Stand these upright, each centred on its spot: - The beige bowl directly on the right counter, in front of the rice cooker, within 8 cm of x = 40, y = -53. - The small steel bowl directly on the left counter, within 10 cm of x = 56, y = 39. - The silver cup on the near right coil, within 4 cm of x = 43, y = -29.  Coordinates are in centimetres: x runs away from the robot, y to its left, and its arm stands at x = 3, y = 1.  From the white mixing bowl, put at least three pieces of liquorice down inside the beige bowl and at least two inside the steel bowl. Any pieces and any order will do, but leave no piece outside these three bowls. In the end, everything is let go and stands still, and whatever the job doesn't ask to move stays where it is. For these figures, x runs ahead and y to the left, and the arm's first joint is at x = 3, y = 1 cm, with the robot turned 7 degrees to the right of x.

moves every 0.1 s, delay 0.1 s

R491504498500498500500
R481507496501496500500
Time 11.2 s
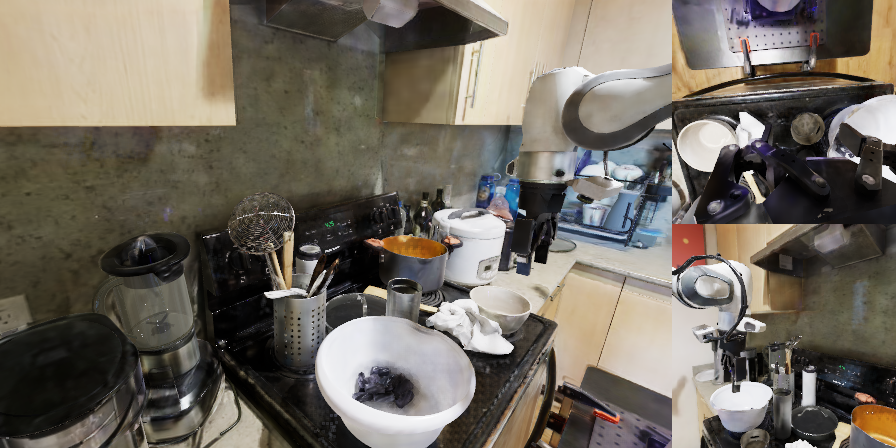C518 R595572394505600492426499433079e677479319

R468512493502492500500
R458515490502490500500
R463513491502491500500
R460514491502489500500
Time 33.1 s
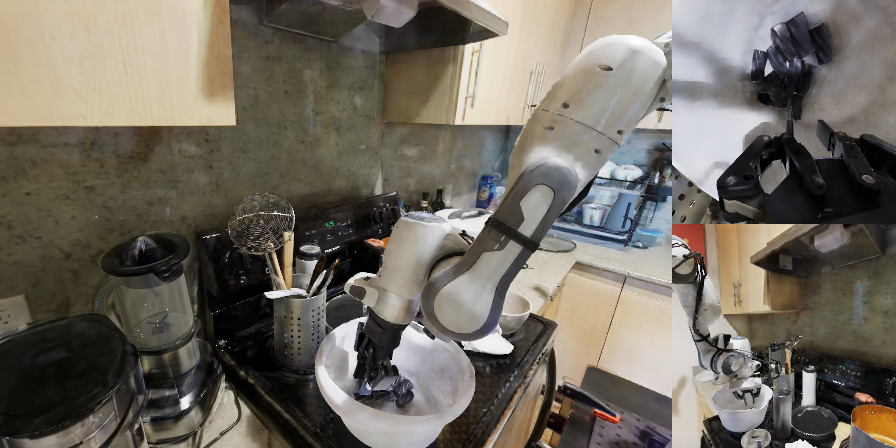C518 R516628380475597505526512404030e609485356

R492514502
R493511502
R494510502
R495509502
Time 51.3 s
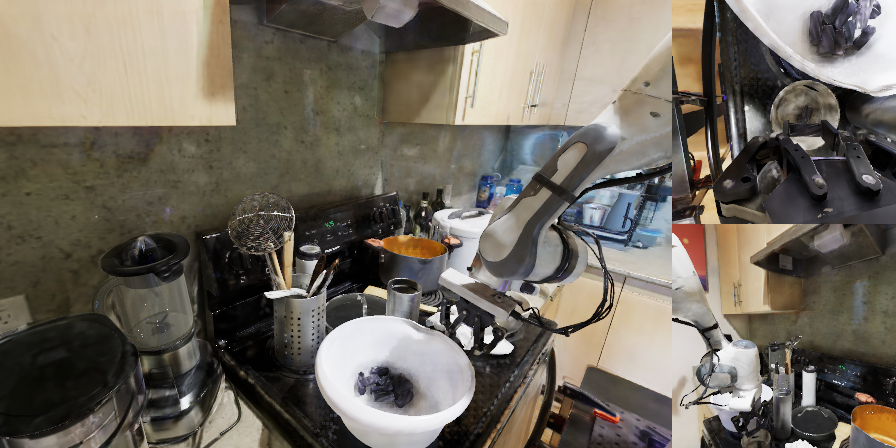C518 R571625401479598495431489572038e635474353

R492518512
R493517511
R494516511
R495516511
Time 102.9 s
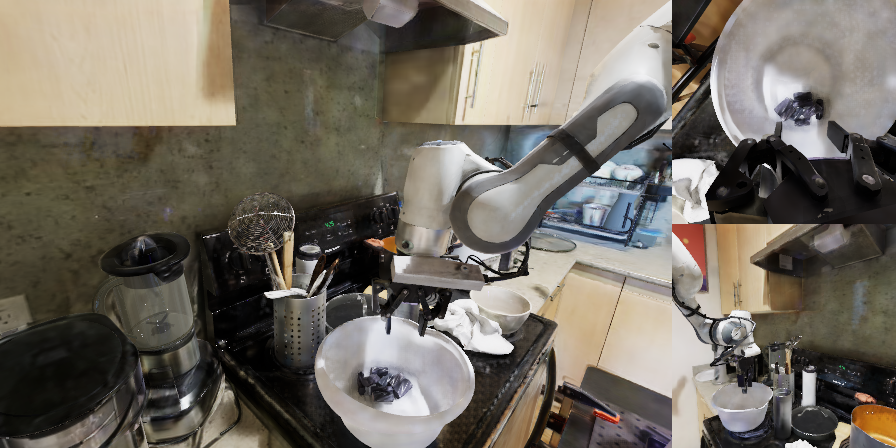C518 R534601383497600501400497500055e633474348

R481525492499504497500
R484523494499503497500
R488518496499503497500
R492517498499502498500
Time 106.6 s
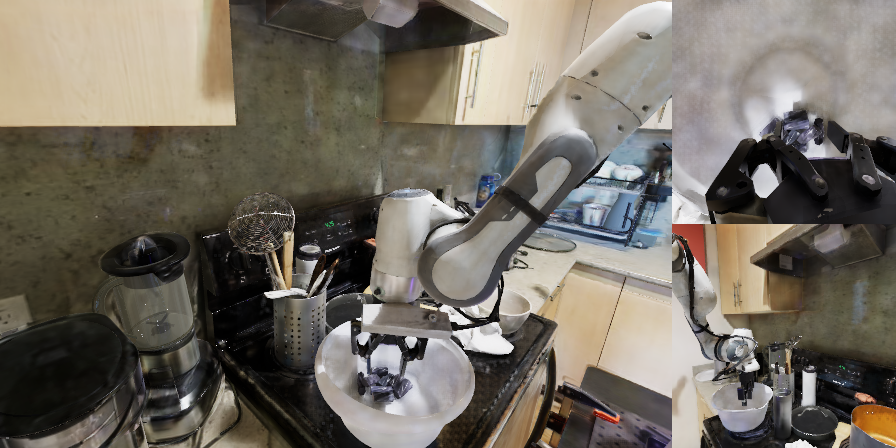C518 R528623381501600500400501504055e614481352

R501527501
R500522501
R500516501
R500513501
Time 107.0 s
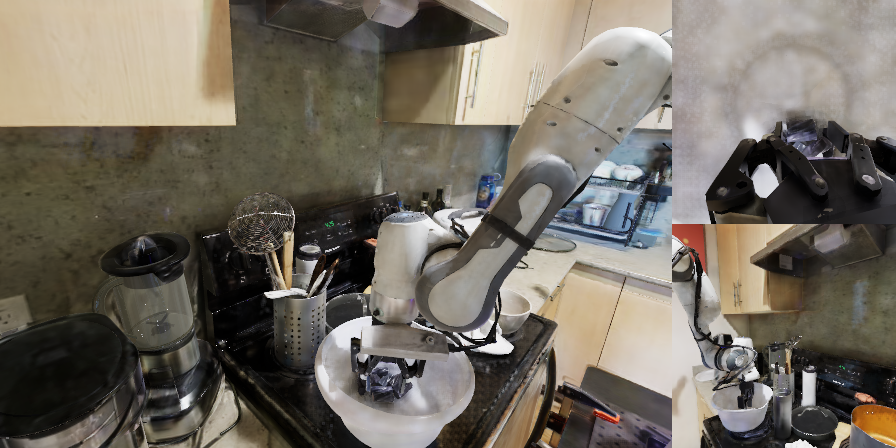C518 R529630380501600500400501505055e609484353

R499511502
R499510502
R499510502
R499510502
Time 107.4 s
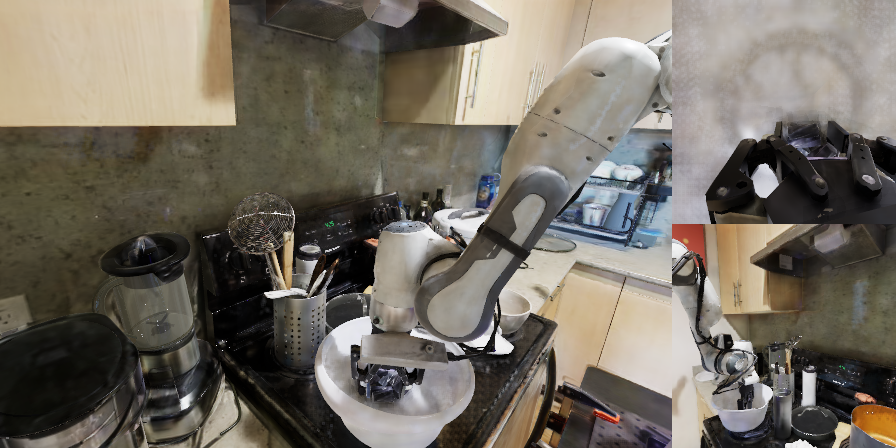C518 R529634380501600500400501505055e606486354

R499510502
R499508502
R499506503
R499503503
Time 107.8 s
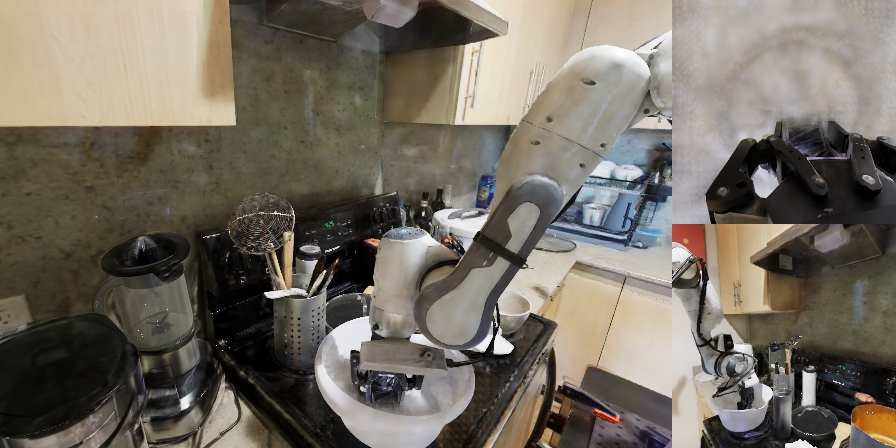C518 R529636380501600500400501505055e605487354

R499501503500497501500
R500500503500497501500
R500499502500497501500
R500499502
R500499502
R500499503
R500500503
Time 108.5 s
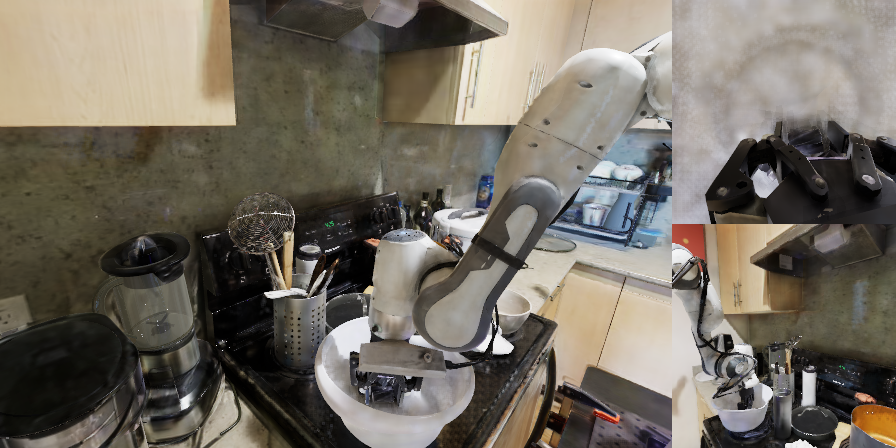C518 R529637380501600500400501504055e605487354

R501500503
R501500502
R501500502
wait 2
R501500502499499501460
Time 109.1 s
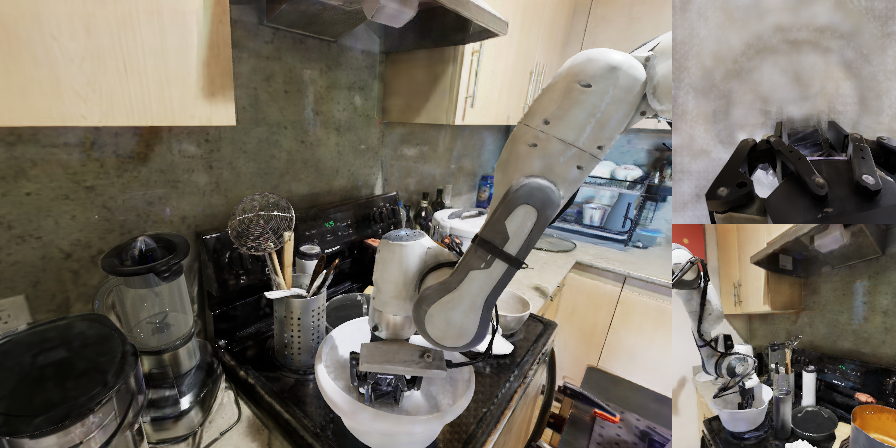C518 R528637381501600500400501504053e605487355

R501500501499499501460
R501500501500499500460
R501500500500499500460
R501500500500500500461
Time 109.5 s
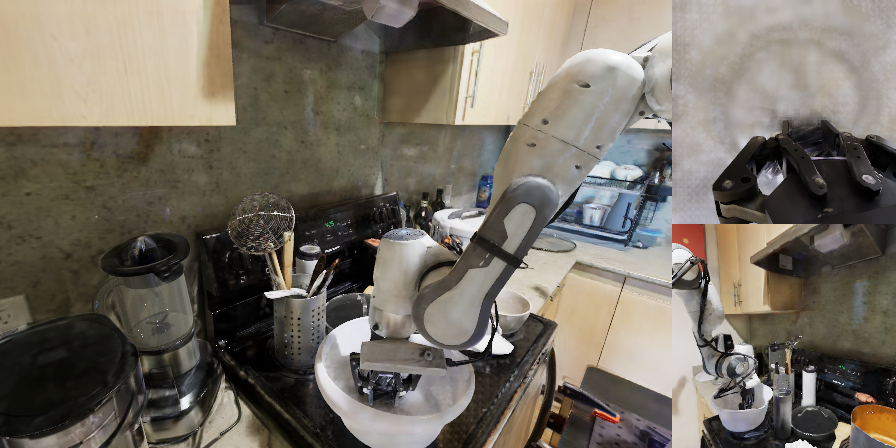C518 R528637381500600500400500503039e605487355

R501500500500500500461
R501500500500500500461
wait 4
R501492498
R501484496
R500470492
R501457489
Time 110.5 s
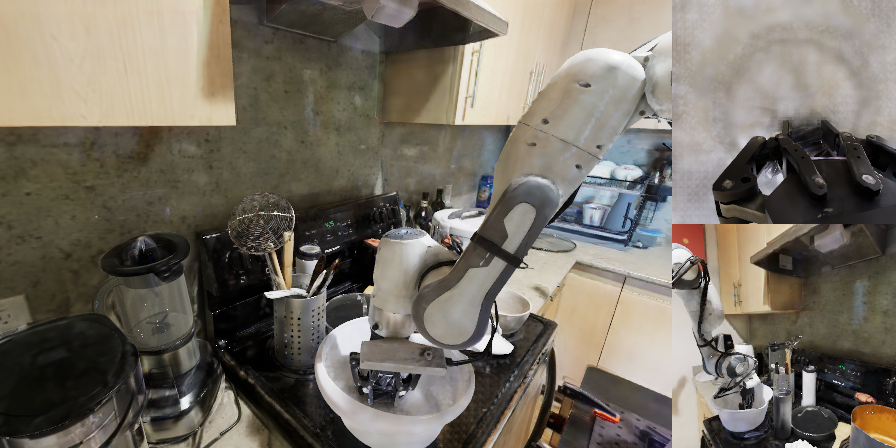C518 R528635381500600500400500503039e606486354

R503448486
R505443484
R507447485
R509453486
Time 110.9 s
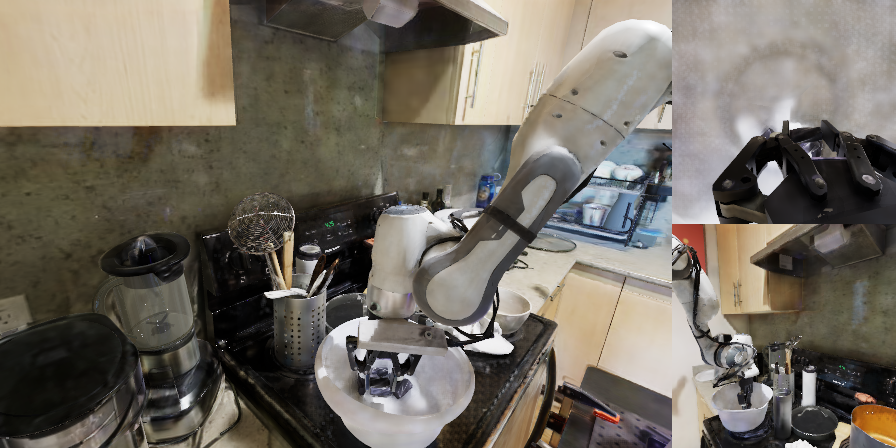C518 R525622378499600499400499502039e613482352

R511469490
R512482494
R512491497
R511495498502501498490
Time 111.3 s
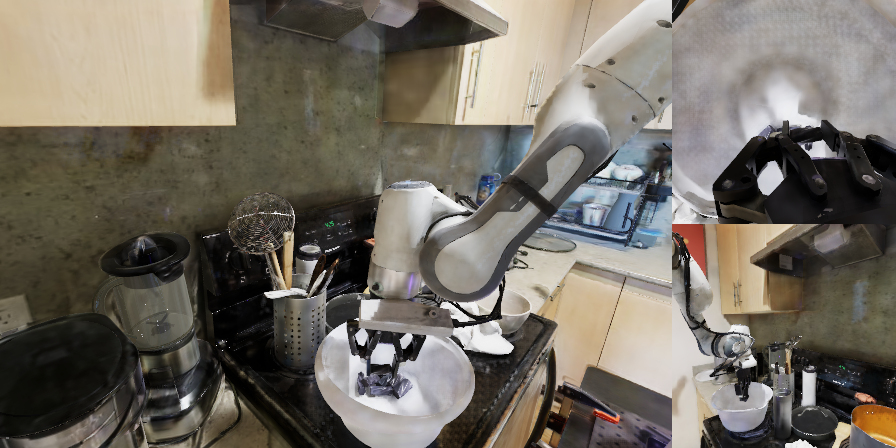C518 R526615376498600498400498502039e618479350

R510495498
R508495499
R508494499
R507494499
R507494499
R507494499
R507494499
R507494499
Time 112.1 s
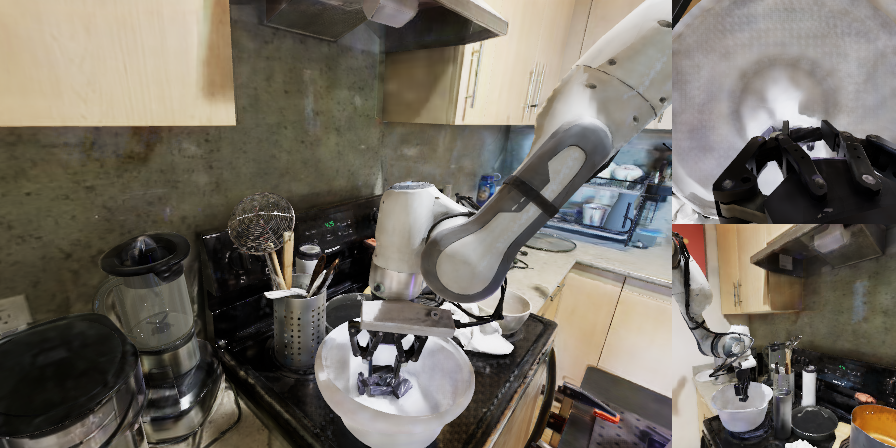C518 R526615376499600499400499503039e619479350

R507494499
R506495499
R505497500
R503499501
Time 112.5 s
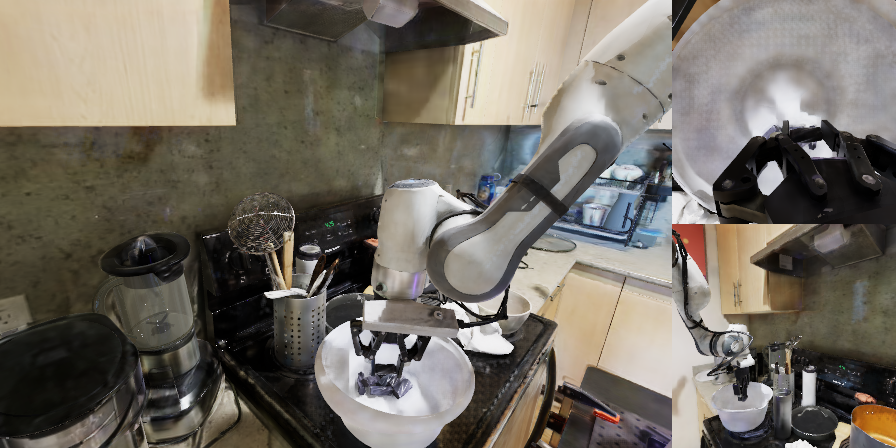C518 R528614375499600500400499503039e620478349

R501501502
R500501502
R499502502
R499502501
R499502501
R499501501
R499501502
R499501502
R499501502
R504494506
R510487511500501499490
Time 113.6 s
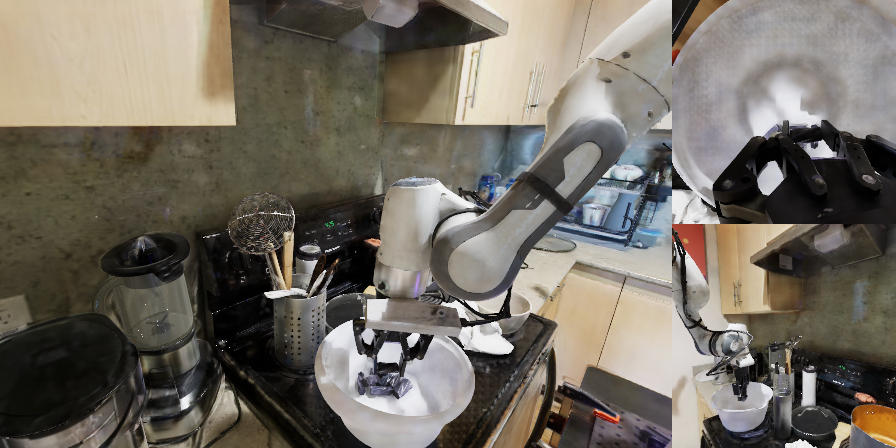C518 R528614375500600500400500503039e622477349

R518477518500502500490
R525468524500503500490
R535463531500504500490
R542460536499504501490
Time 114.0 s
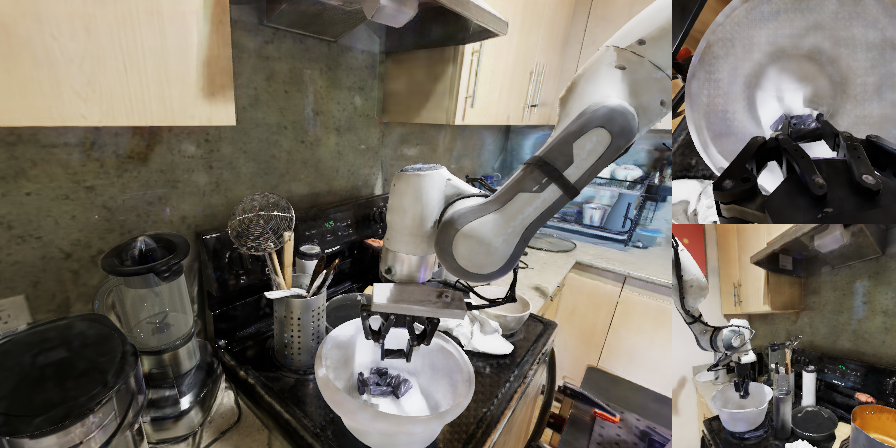C518 R534606381501600500400501508039e629475349

R543466536499504501490
R542473534499504501490
R538480531500503501490
R536487530500503501490
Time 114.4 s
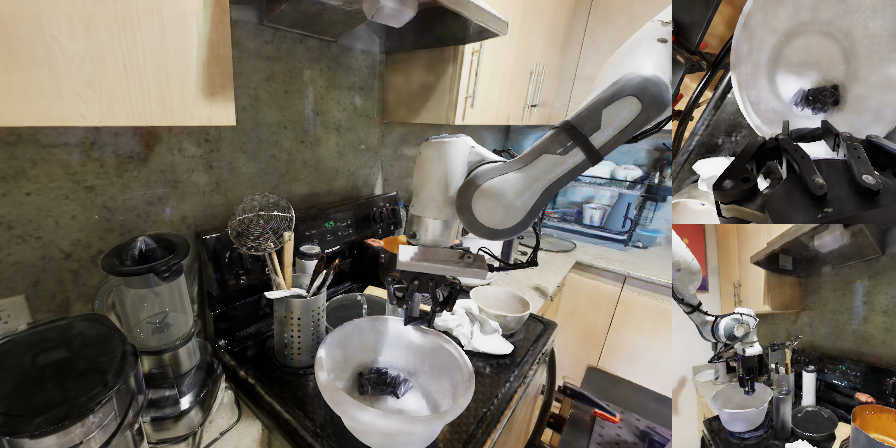C518 R548596393501600500401501515039e642472348

R536492530500503501490
R535495531500503501490
R536498532500503501490
R536501533500504500490
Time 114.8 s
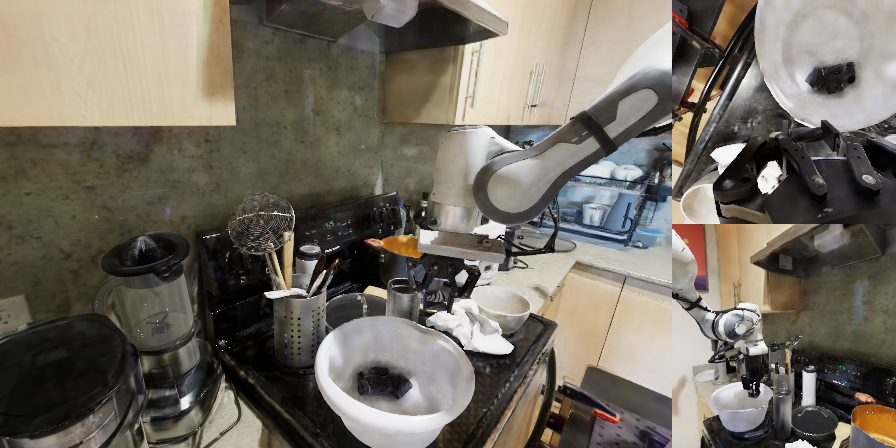C518 R559595402500600500402501521039e649472347

R535502533500504500490
R534505534500504501490
R534507534500504501490
R533508534501504501490
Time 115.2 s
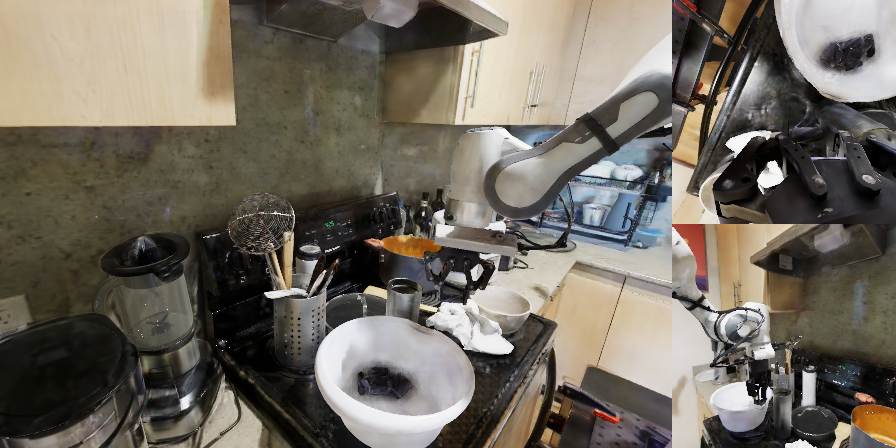C518 R571596411501600499404502528039e652472347

R533509535501504501490
R532510535502504502490
R531510536502504502490
R532510536502504502490
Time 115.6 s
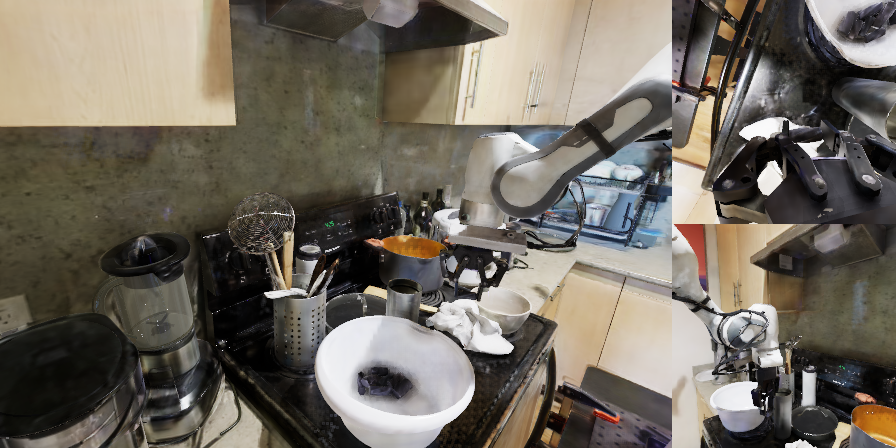C518 R580599418502600498406502534039e654472348

R532511537502504502490
R532511538502504502490
R533513539502504501490
R533514540502504501490
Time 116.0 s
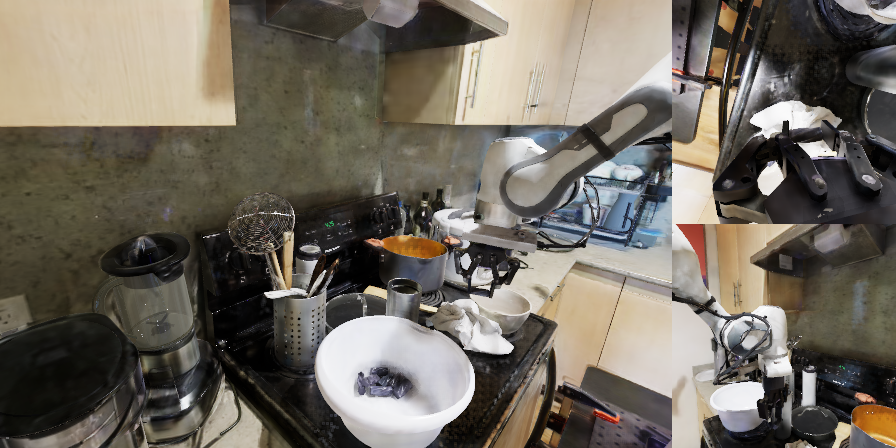C518 R591601426500600498408501540039e655472349

R533515540502503500490
R533518541502503500490
R532519542502503500490
R531520543502504500490
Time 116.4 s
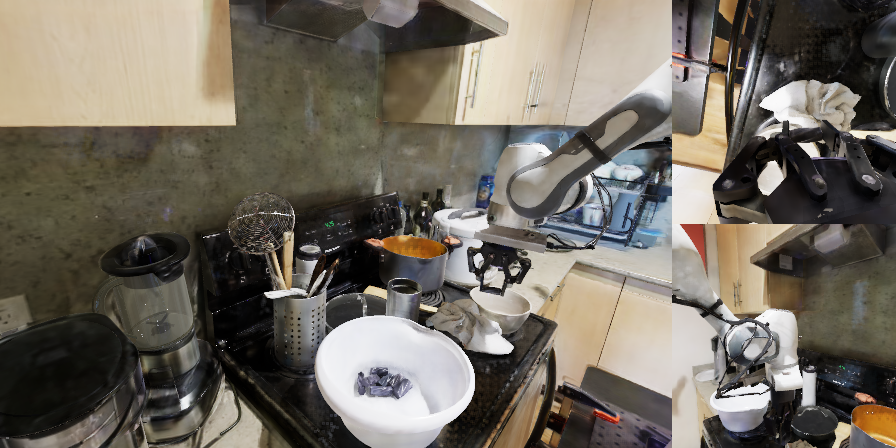C518 R604605435500600499411501546039e653472352

R529524543502504500490
R526527544501504500490
R524529542501503500490
R522534542501503500490
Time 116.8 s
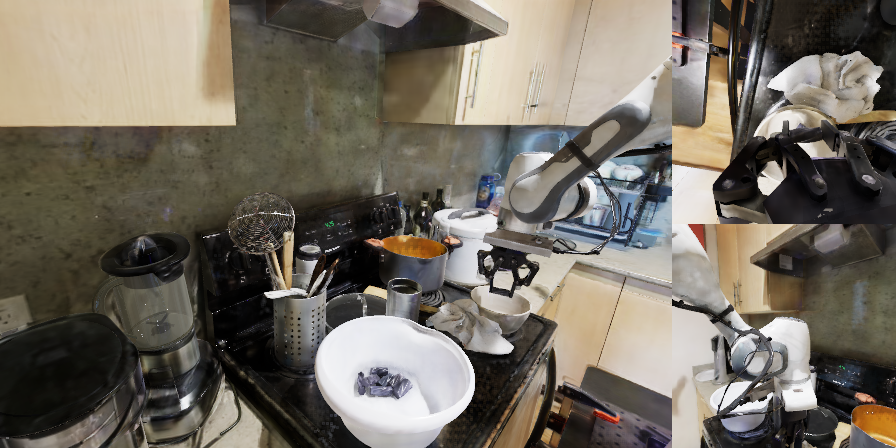C518 R612610442500600498413501550039e649473357

R520537541502502500490
R516534536
R514533533502501499490
R511530530
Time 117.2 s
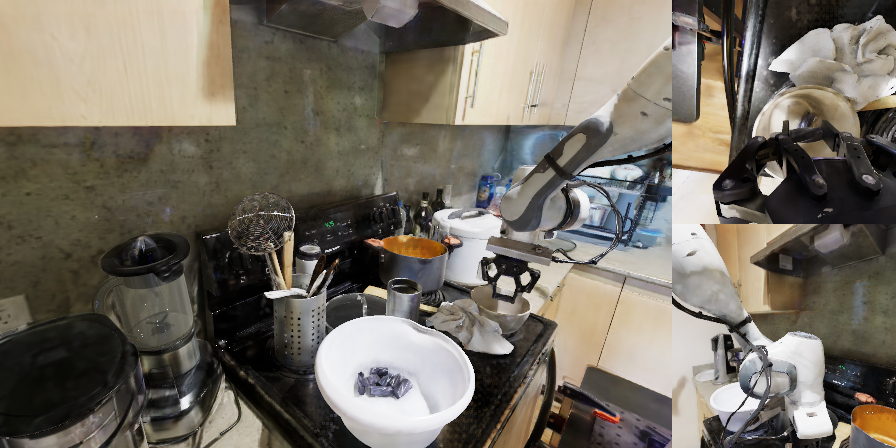C518 R617619449499600498415501552039e641476365

R508527527
R505522524
R503520521
R501518518
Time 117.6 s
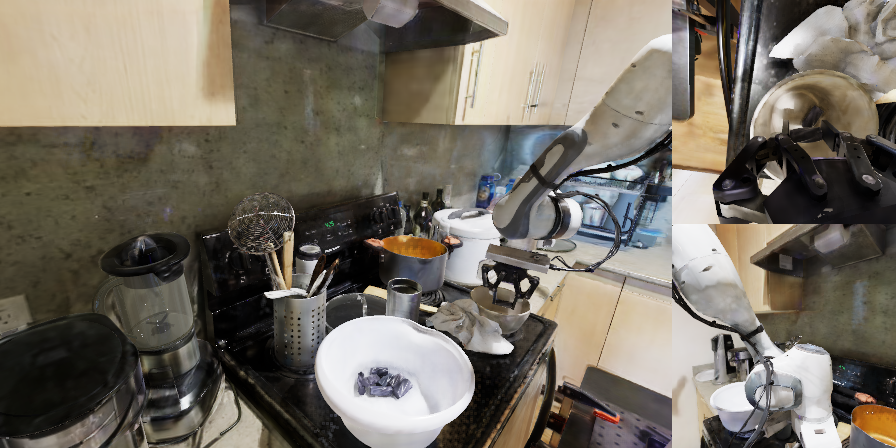C518 R619624451500600498415501553039e637478369

R500517517
R501517516
R501514516
R501514515
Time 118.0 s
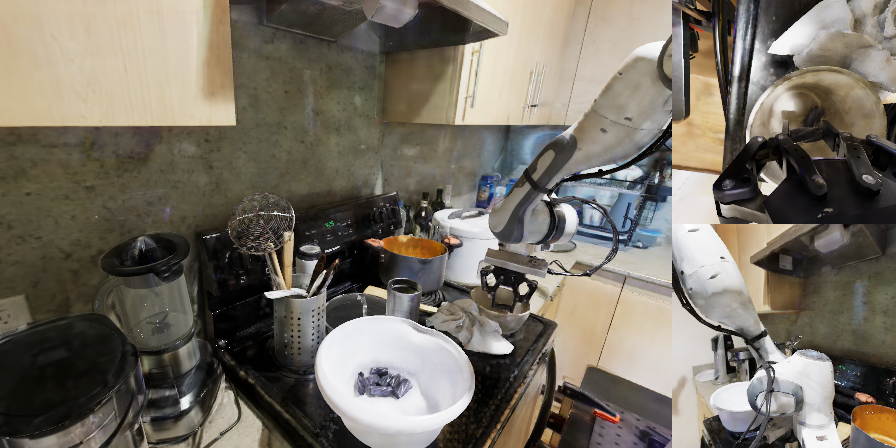C518 R619627452500600498415501553039e634479371

R500515515
R500514515
R500513515
R501511514502500500514
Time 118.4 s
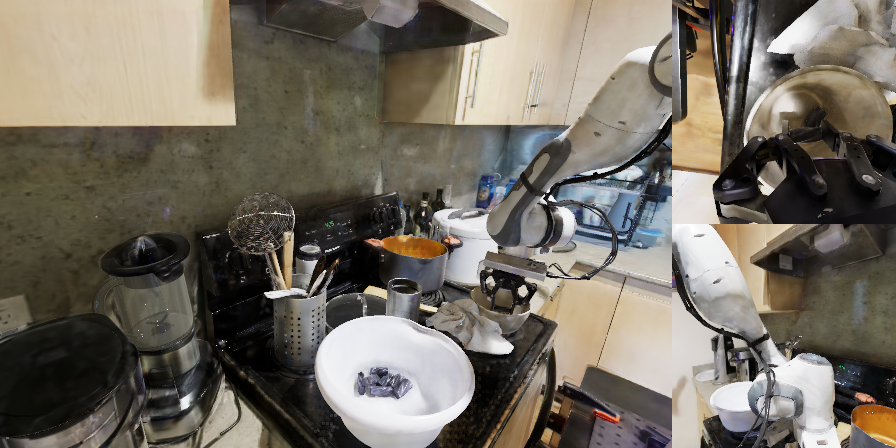C518 R619629452500600498415502553039e633480373

R501509514503500500511
R500508514503500500511
R500507514503500501505
R500507513
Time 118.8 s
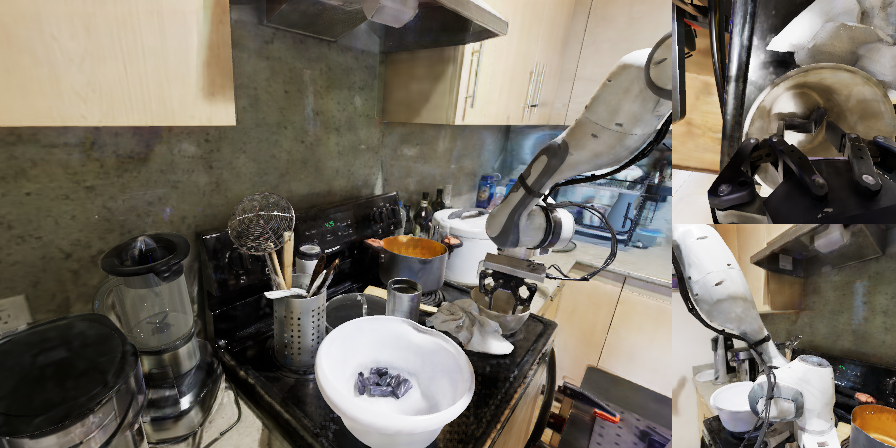C518 R619629452500600498415501553050e633481373

R500507513
R501507512
R501507512
R501507511
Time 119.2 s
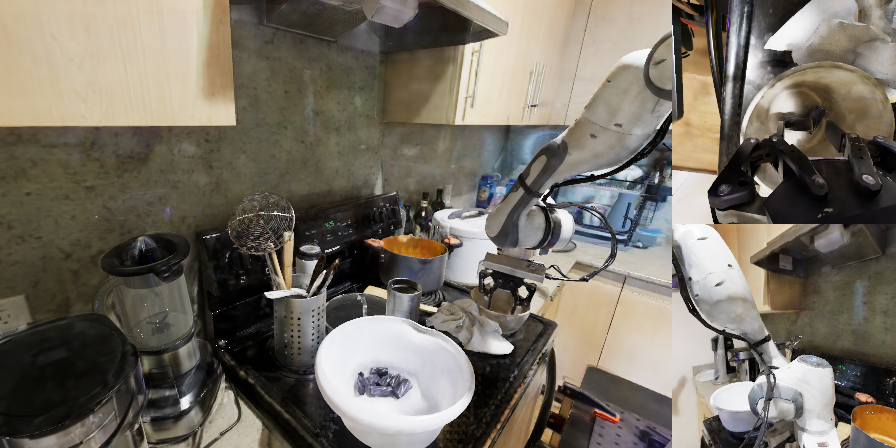C518 R619630453500600499415500553050e632481374

R500506510
R500505509
R500505509
R501504509
